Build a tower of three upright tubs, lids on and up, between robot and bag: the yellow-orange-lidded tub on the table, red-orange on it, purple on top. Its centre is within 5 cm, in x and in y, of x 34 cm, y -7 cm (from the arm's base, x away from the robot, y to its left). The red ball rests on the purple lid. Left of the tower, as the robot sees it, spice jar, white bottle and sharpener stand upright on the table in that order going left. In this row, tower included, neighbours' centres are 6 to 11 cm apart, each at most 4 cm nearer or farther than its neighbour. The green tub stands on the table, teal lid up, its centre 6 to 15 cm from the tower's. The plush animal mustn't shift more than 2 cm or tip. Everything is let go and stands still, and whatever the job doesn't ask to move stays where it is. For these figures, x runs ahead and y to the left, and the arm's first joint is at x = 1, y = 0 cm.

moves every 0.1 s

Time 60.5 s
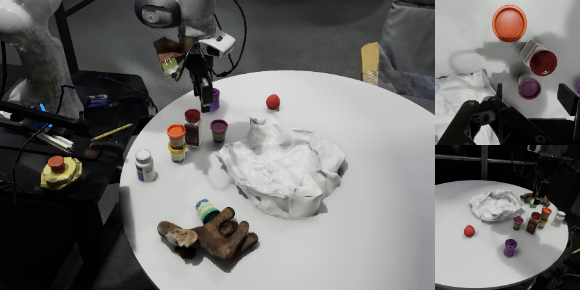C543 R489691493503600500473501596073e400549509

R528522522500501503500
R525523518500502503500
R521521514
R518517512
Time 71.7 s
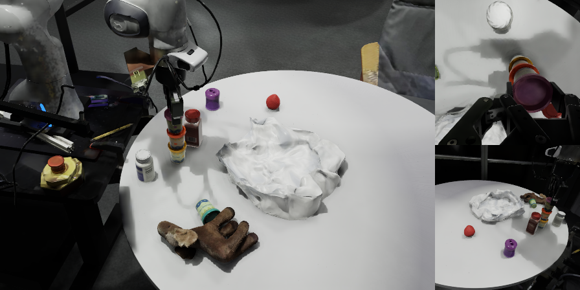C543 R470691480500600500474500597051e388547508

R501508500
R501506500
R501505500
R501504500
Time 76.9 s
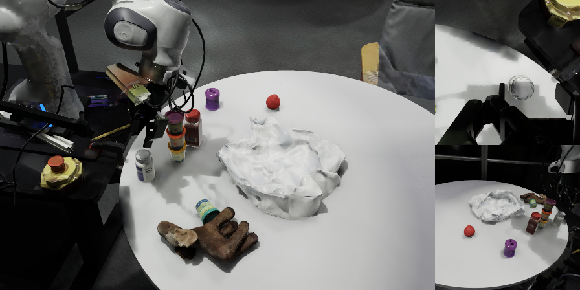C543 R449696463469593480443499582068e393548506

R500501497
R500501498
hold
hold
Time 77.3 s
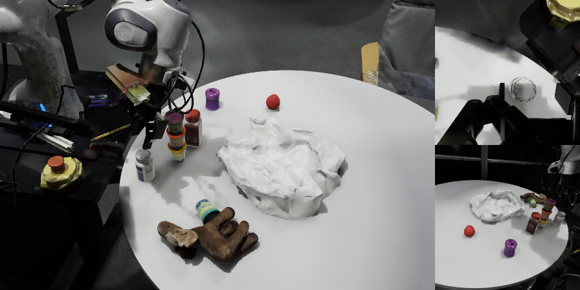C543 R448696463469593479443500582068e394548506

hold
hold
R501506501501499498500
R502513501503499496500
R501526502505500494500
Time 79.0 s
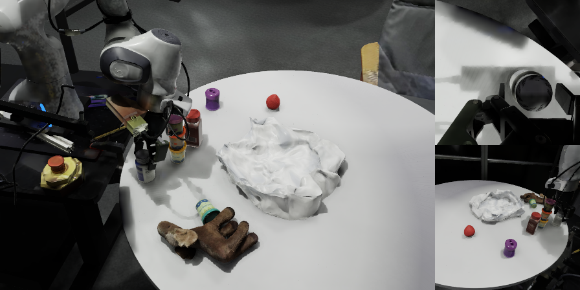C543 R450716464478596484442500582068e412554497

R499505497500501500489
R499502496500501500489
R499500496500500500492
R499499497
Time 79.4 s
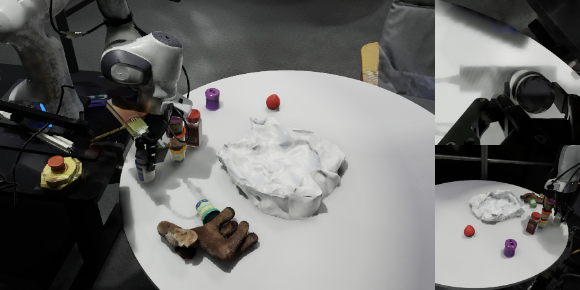C543 R450717464477596484442500582057e413554497

R499499497
R499499498
hold
hold
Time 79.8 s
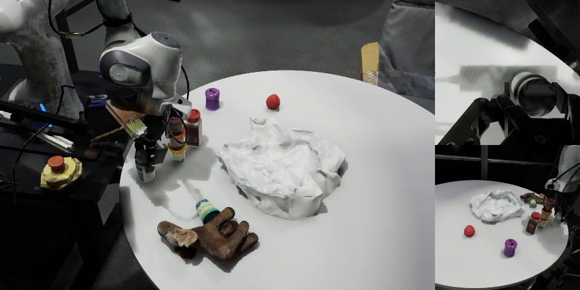C543 R449717463477596485443500582057e413554497

hold
hold
R500499501500499500460
R500499501500500500460
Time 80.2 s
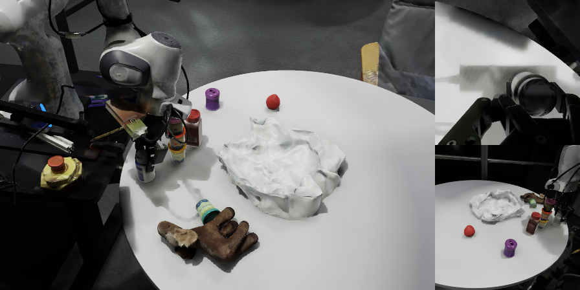C543 R449717463477596484443500582050e413554497

R500499501500500500460
R500499501500500500460
R500499500500500500460
R500499500500500500460
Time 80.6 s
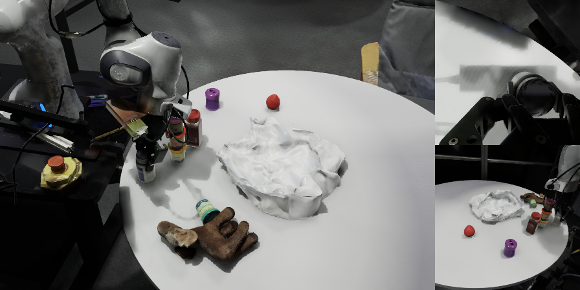C543 R450717463477596484442500582047e413554497

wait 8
R500488500
R500477500500499500490
R499456500500495500490
R497437502500492501490
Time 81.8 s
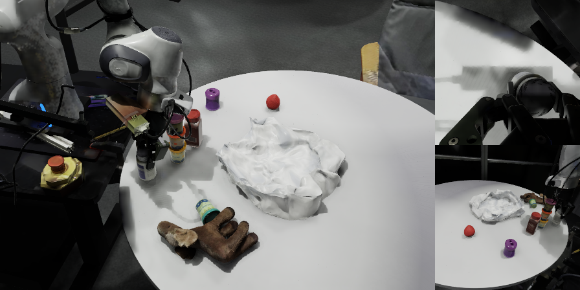C543 R451712461478596483440500580047e407552499

R496424508500490500490
R495417514500489500490
R493423531500489499490
R492431546501488499490
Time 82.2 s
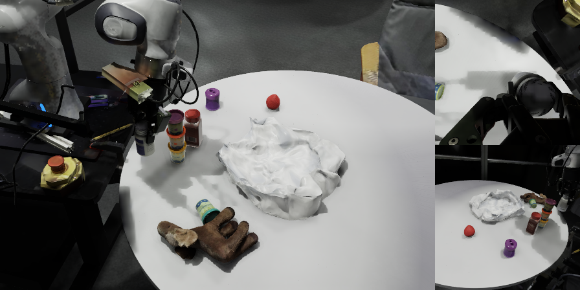C543 R452690464480596480431500572047e385548508

R492454555501489499490
R491473558501490500490
R491487556501492500490
R492495538500495501490
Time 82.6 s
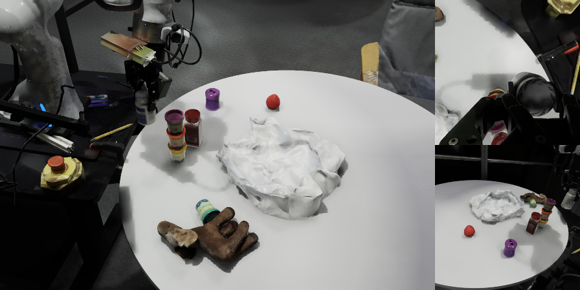C543 R452680480483596479423501564047e367549514

R496499536500496501490
R500502538500496501490
R503503545500496501490
R502503535
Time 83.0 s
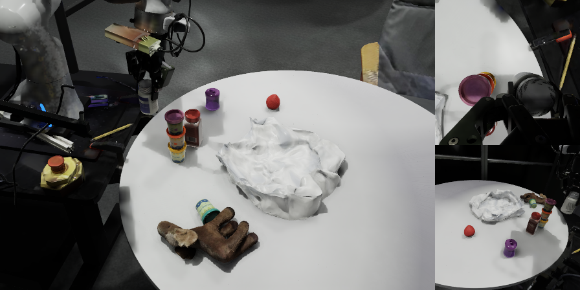C543 R453681491485597479418500558047e364550514

R508503533499497501490
R515504533499497501490
R522505538499496501490
R520505530
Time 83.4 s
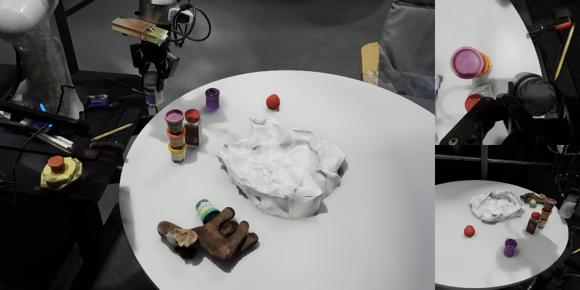C543 R456681500487596477415501552047e366549513

R528507527500498502490
R536508525500497502490
R544509527500496501490
R536510523
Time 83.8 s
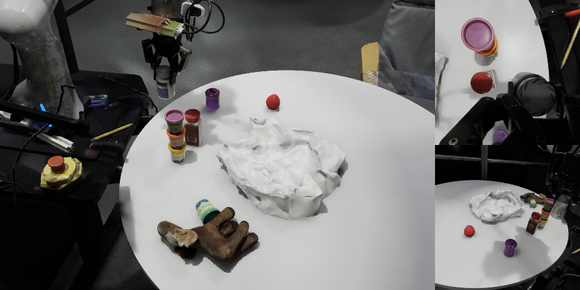C543 R464681506489596476411502547047e375548513

R538513522500497502490
R540516520500497502490
R547517521500496502490
R538516516500497502490
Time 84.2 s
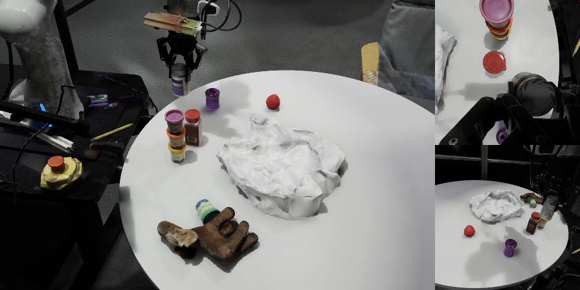C543 R474683511490597476409501542047e387547514

R536524515499496502490
R535532513499494501490
R537538514499493501490
R532547512499493501490
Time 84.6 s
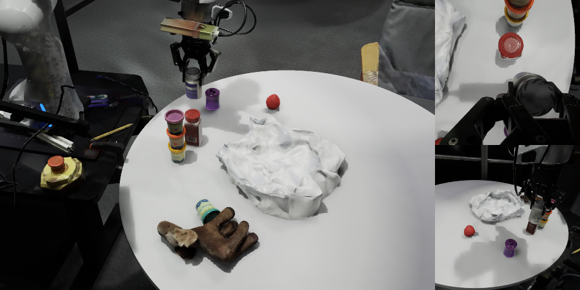C543 R482690514491597476407501536047e399549515

R526553511499493501490
R520555509499494501490
R514545507499496501490
R511539505499497501490
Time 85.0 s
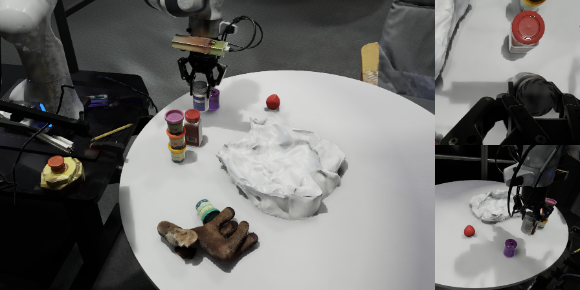C543 R486702516492596474404500528047e413553515

R510533502
R509530501500499499490
R507527501
R506524502500500499490
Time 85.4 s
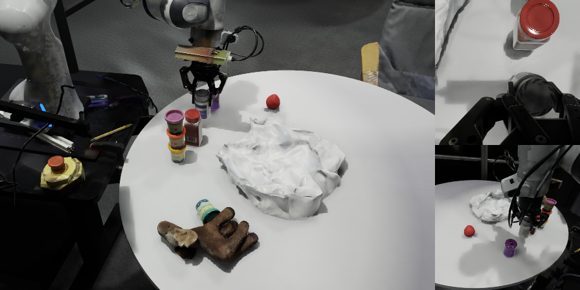C543 R487709516492596474403499526047e420555515

R505521502
R505519503
R505518503
R505517503
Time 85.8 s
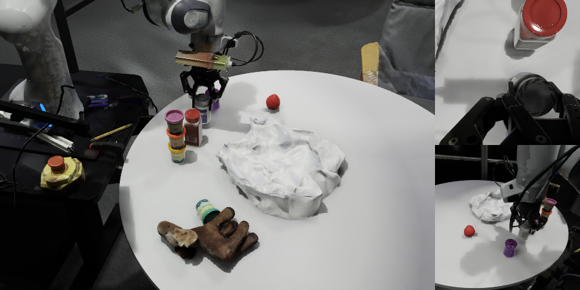C543 R487712516493596474403499525047e423557515

R505518503
R505516503
R504513503
R504510504
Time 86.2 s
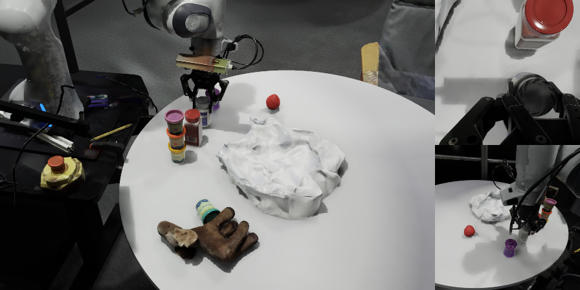C543 R487715516492596474403499525047e425558515

R504508504
R504508503
R504508503
R503507503
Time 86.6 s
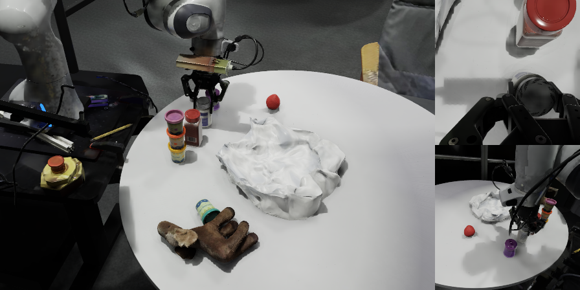C543 R488716516493596474403500526047e426559515

R502506502
R502503501
hold
hold
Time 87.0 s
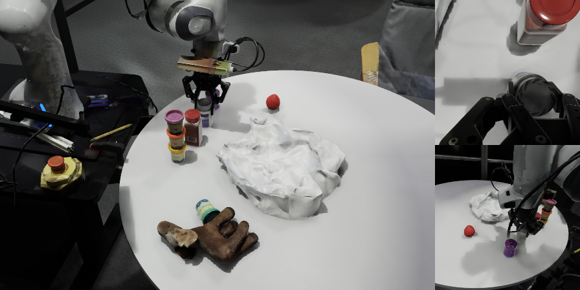C543 R489717517493596474404500527047e428560515

hold
hold
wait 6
R499499500500499500517
R499499500500499500517
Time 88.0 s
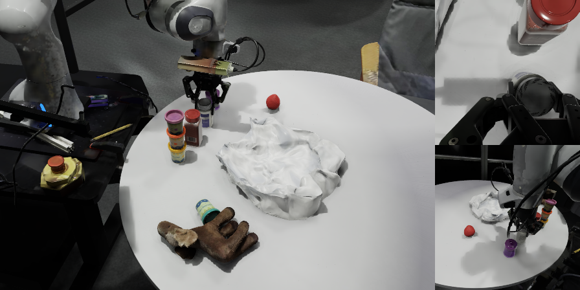C543 R489717517493596474404500526050e428560515

R498499500500499500517
R498499500500500500510
hold
hold
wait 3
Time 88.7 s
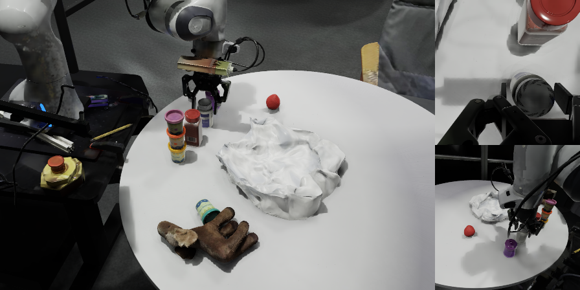C543 R489717517493596474403500526064e428560515

hold
hold
R500489500
R500480500501499500500
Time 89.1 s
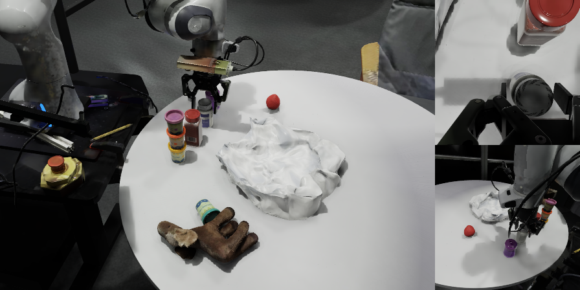C543 R489716517494596474403501526064e426559515

R504460502503496500500
R506443504505493501500
R519438509507491501500
R531440512507490501500
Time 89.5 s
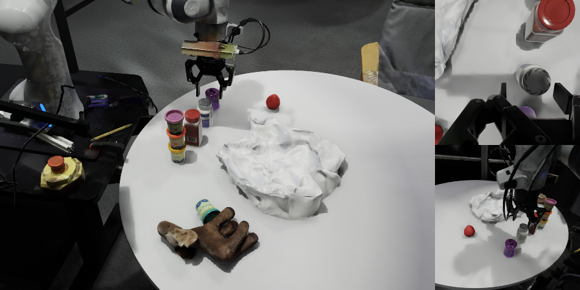C543 R494702519497598478402502520064e417554515

R539460514507491502500
R544480516507492503500
R545497517507492504500
R547509518507493504500
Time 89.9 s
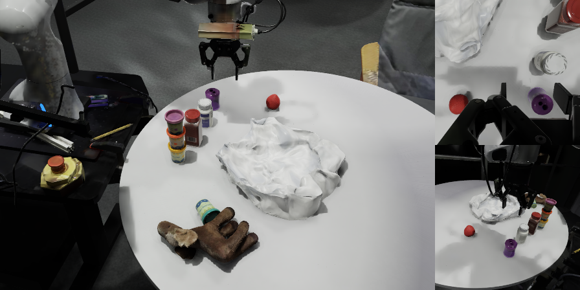C543 R505692523501599483401503511064e415553515

R549516520507493504500
R551519520507493505500
R552519521507493505500
R553519521507493505500
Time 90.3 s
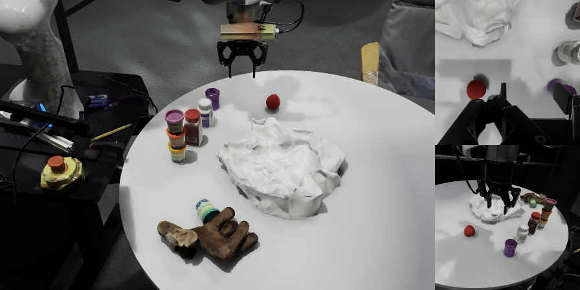C543 R518694528502599488400503504064e424558515

R553518522508493504500
R551519521508494504500
R546519519508495504500
R539519517507495504500
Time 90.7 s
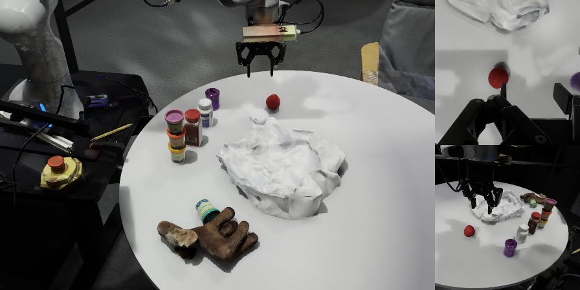C543 R531696533503600492400503498064e434564515

R533518515506496504500
R527517513506497504500
R521514511505498504500
R516515509505498504500
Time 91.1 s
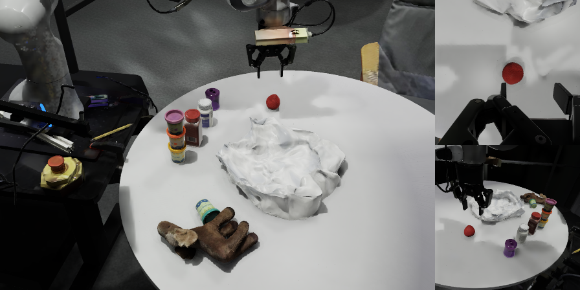C543 R538698535504600495400503494064e439568515

R512515507505498504500
R510516507505498504500
R509517506505498504500
R509517507505498504500
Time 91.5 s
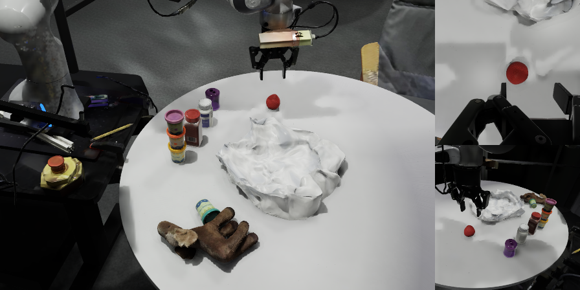C543 R540700535503600496400503493064e441570515

R509517507505498504500
R508515507505499504500
R507512506505500503500
R506510505504500503500
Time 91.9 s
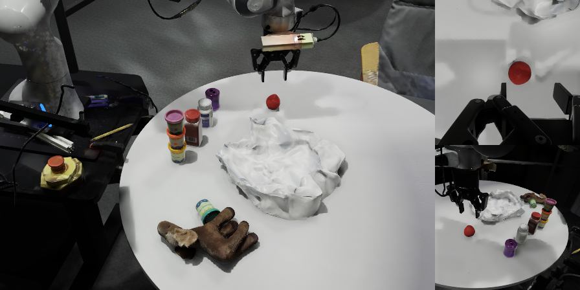C543 R541702536503600496400502492064e443572515

R505509505504500503500
R504509505504500503500
R504509505504500503500
R503508503503500503500
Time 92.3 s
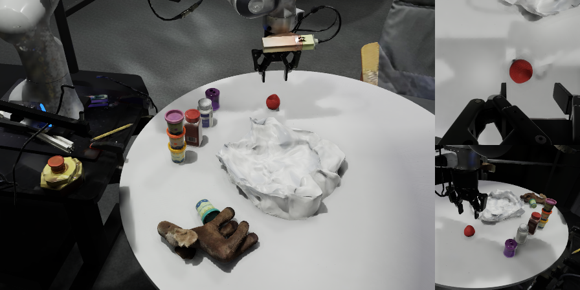C543 R541703537502600499400502492064e444573514

R503506502502500502500
R502503501
hold
R499499501
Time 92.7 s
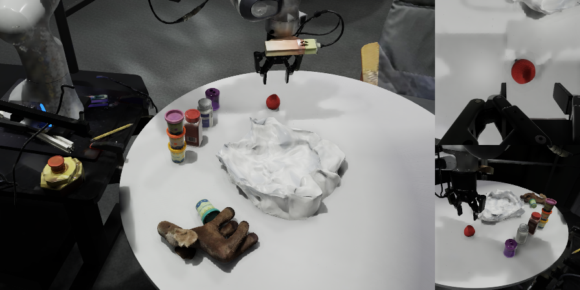C543 R542705537500600500400500492064e446575513

R498498501
R498498500
R498498499
R498498499
R498498499
R498498499
R498498499
R498510499
R498521499
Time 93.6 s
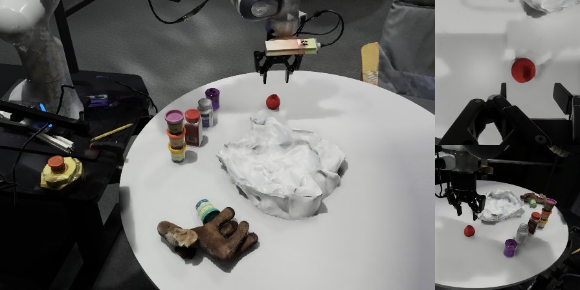C543 R542705537500600500400500492064e446575513

R499532499
R501538498
R504539499
R507535499
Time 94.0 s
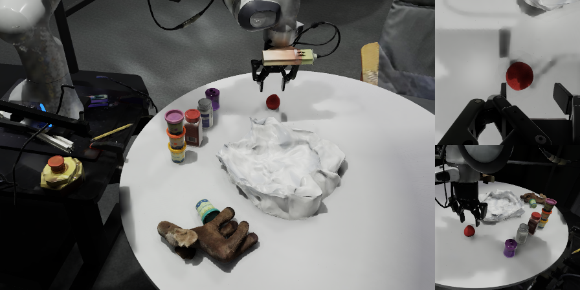C543 R540713537498600501400498492064e448578513

R508529500
R510523500499499497500
R511519500498499497500
R512517500498499497500
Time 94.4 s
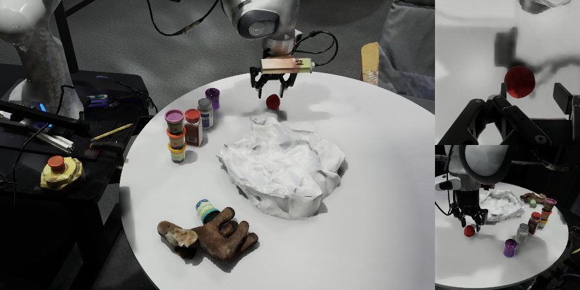C543 R539719537497600502400497493064e451581513

R512517499498499497500
R511517499498499497500
R511518499498499496500
R510515499498499496487
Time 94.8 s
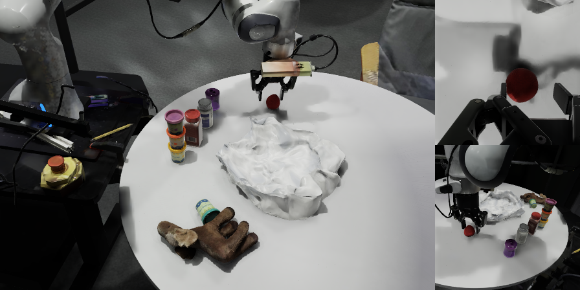C543 R540721537497600502400497493062e452583513

R510512499498499496487
R510509499498499497491
R510508499497499497500
R510507499497499497500
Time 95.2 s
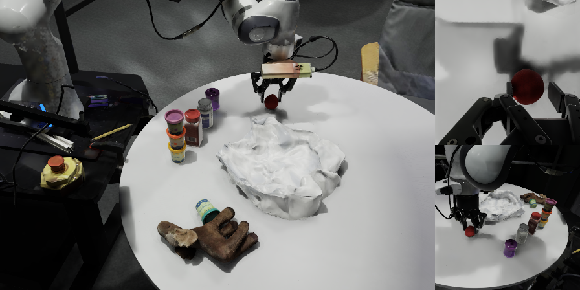C543 R540722537498600502400498492051e452584513

R509508499497499497500
R508507500498499497500
R505506500
R503503500
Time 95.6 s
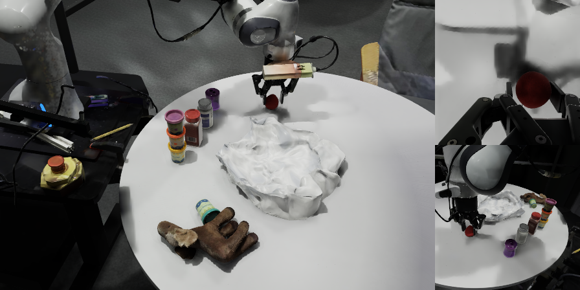C543 R542724537500600500400500491052e453585514

hold
R501498499500501500460
R500498500500501500460
R499498500500500500460
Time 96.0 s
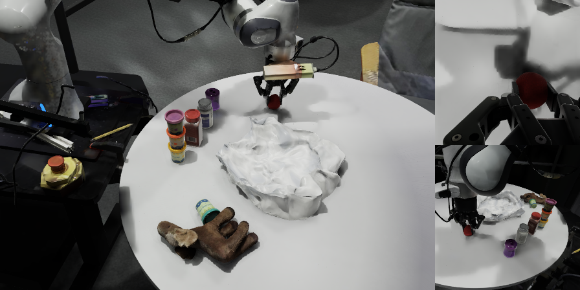C543 R543724537500600500400500492037e453585514

R498499500500500501463
R498499500500500501463
R498499500500500501463
R498499500
R498499500
R498499500
R498499500
R498499500
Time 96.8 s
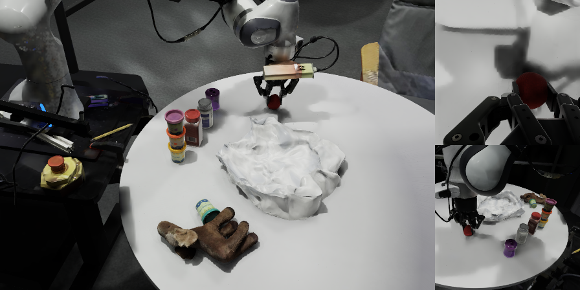C543 R543724537500600500400500492037e453585514

R498499500
hold
hold
hold
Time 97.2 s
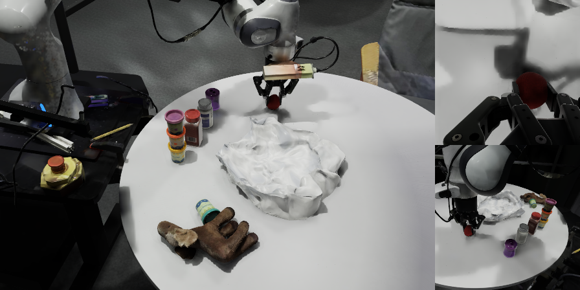C543 R542724537500600499400500492037e453585514

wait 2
R498488499
R496477498
R482462487
R468452477
R457454470
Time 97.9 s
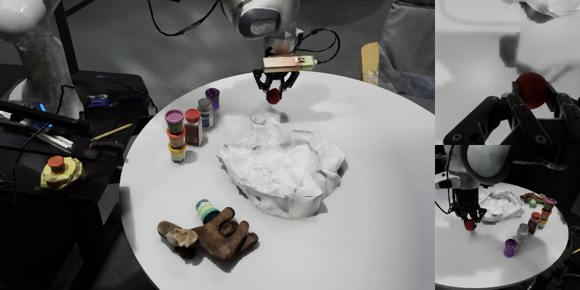C543 R541716534500600498400500492037e449579513

R451460466
R449468467
R458479477
R460482479
